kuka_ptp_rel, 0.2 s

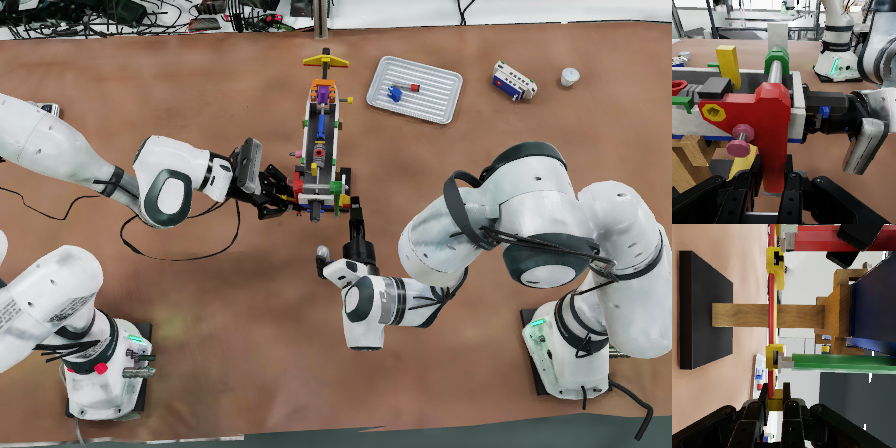R joints 76 36 10 -127 -96 89 70, 300 -54 130, 100 1 -6, 6 3 100, 16. L joints 45 60 -77 -158 13 191 68, 282 80 185, -10 -86 -49, -99 9 5, 25. Camera -271 20 1221, 43 -2 -90, -4 -100 0

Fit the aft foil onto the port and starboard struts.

R: PTP_REL {A1 0.02, A2 -0.18, A3 -0.02, A4 -0.11, A5 0.00, A6 0.26, A7 -0.05}
R: GRIP(0.0)
L: GRIP(0.1)
